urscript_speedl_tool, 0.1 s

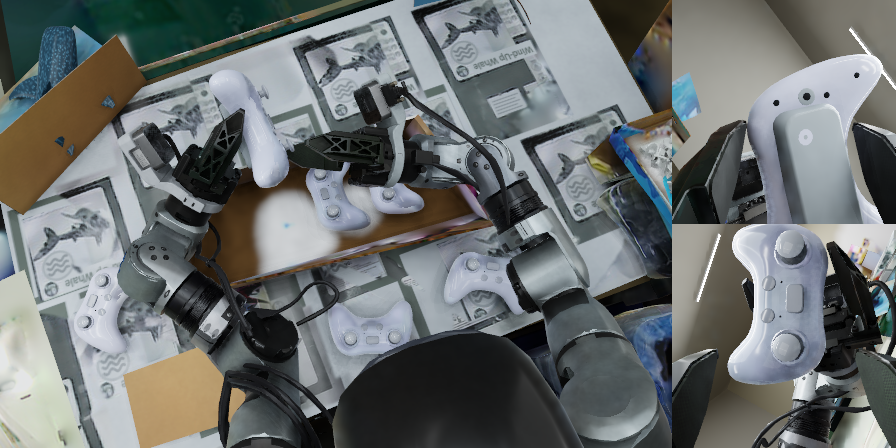R -33 515 226, -92 -38 -5, -38 89 25, 74. L -91 484 253, 53 -56 64, 0 -75 -66, 61. Camera 771, 0 96 27, 100 0 0

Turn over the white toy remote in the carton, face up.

speedl(in_tool([0.005, -0.001, 0.096, 0.06, 0.03, 0.01]), a=5) # right
rq_move(24) # right
speedl(in_tool([0.000, 0.000, 0.000, 0.00, 0.00, 0.00]), a=5) # left
rq_move(190) # left
